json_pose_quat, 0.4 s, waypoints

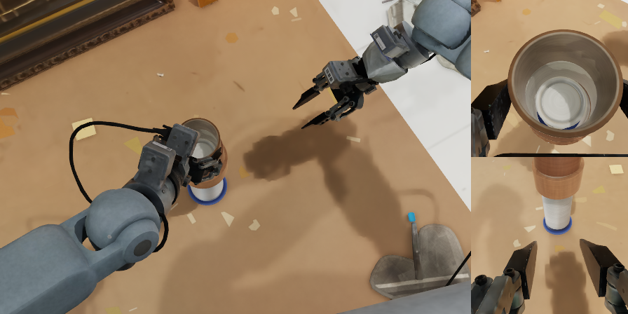R 453 -146 269, -10 74 -67, 99 14 0, 42. L 443 55 287, 57 -43 -70, -60 -80 0, 81. Camera 112 67 1190, 30 -7 -95, -24 -97 0
{"right": {"position": [0.453, -0.146, 0.269], "rotation": [0.308, -0.600, -0.688, -0.268], "gripper": 0.042}, "left": {"position": [0.443, 0.055, 0.287], "rotation": [0.120, 0.875, -0.293, 0.367], "gripper": 0.081}}

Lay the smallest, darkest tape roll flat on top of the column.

{"right": {"position": [0.453, -0.146, 0.268], "rotation": [0.309, -0.599, -0.688, -0.268]}, "left": {"position": [0.441, 0.055, 0.286], "rotation": [0.122, 0.875, -0.293, 0.365], "gripper": 0.046}}
